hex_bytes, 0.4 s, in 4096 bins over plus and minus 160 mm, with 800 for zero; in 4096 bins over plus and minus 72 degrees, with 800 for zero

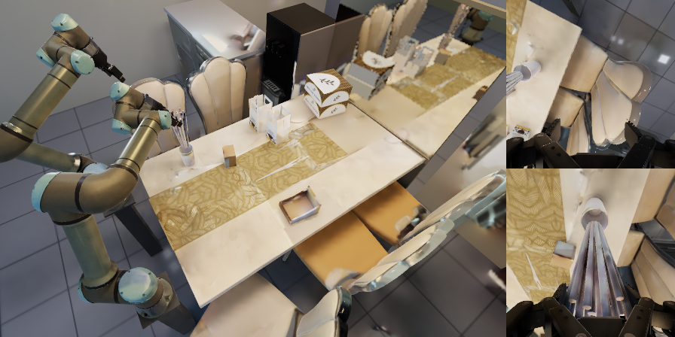R -372 881 985, 51 79 35, -59 2 81, 80. L -648 737 1121, 19 94 28, -83 0 56, 87. Camera 1212, 0 79 61, 100 0 0

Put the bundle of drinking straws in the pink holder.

9198119397EC80380C40E800800800800800800001
